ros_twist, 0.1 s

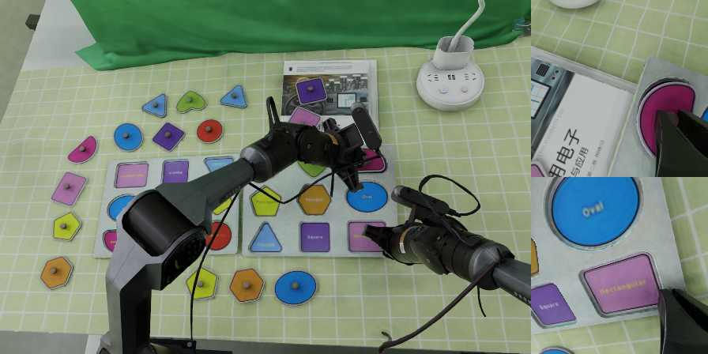R 226 -131 23, 24 16 -96, -29 -93 -23, 5. L 386 -76 66, 27 -54 -80, -94 -34 -8, 12. Camera 1 -5 837, 41 13 -90, 6 -99 -12

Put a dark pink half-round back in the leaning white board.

right_twist: {linear: {x: 0.004, y: -0.001, z: 0.000}, angular: {x: 0.00, y: 0.00, z: 0.00}}
right_gripper: {position: 0.004}
left_twist: {linear: {x: 0.000, y: 0.000, z: 0.000}, angular: {x: -0.04, y: 0.02, z: 0.01}}
left_gripper: {position: 0.008}
